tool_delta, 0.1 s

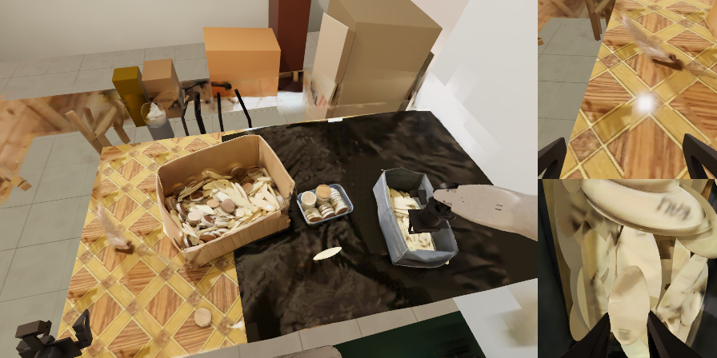R 493 819 367, 1 100 1, 100 -1 2, 28. L -515 774 95, -25 47 85, 96 1 27, 89. Base. Head -11 55. Camera 886, 1 82 57, 100 -1 0

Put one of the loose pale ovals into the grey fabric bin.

R499501506500500500472 L500500500 B500500500
